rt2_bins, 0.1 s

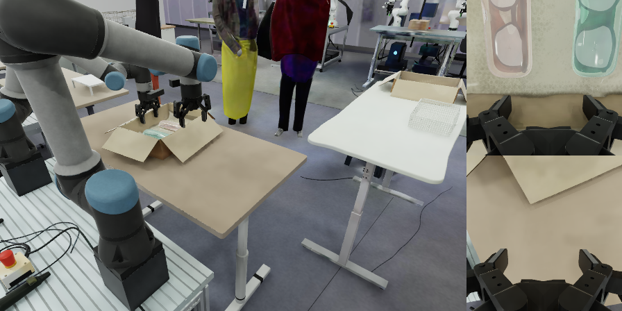R 429 -262 208, 0 0 -100, 97 -24 0, 85. L 530 167 70, 0 0 -100, -98 -17 0, 85. Camera -257 -999 664, 67 53 -52, 62 -78 0

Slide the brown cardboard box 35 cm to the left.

0 128 128 128 128 128 128 1 128 131 128 128 128 128 0
